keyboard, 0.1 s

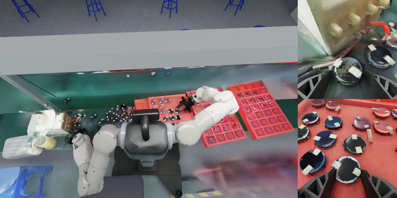R 249 1173 505, -66 71 -25, -35 1 94, 37. L -601 1242 328, -55 71 44, 63 0 78, 52. Camera 1253, 0 89 46, 100 0 0

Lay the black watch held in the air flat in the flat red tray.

R> x37 L> x1
